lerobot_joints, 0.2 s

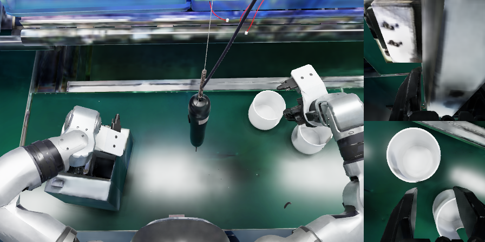R joints -76 -76 52 16 72 73 22, 335 -251 118, 38 16 -91, 38 -92 0, 39. L joints -115 76 -113 -23 -9 46 -75, 261 231 113, 6 35 -93, -99 16 0, 28. Camera 15 1 868, 37 0 -93, -1 -100 0
{"right_j1.pos": -75.6, "right_j2.pos": -76.0, "right_j3.pos": 52.4, "right_j4.pos": 16.2, "right_j5.pos": 71.6, "right_j6.pos": 73.0, "right_j7.pos": 22.0, "right_grip.pos": 48, "left_j1.pos": -115.4, "left_j2.pos": 75.7, "left_j3.pos": -113.0, "left_j4.pos": -22.9, "left_j5.pos": -9.0, "left_j6.pos": 45.9, "left_j7.pos": -75.4, "left_grip.pos": 35}

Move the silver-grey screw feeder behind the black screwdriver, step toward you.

{"right_j1.pos": -75.6, "right_j2.pos": -76.0, "right_j3.pos": 52.4, "right_j4.pos": 16.2, "right_j5.pos": 71.6, "right_j6.pos": 73.0, "right_j7.pos": 22.0, "right_grip.pos": 50, "left_j1.pos": -116.7, "left_j2.pos": 76.2, "left_j3.pos": -113.2, "left_j4.pos": -23.3, "left_j5.pos": -8.9, "left_j6.pos": 45.8, "left_j7.pos": -77.0, "left_grip.pos": 0}
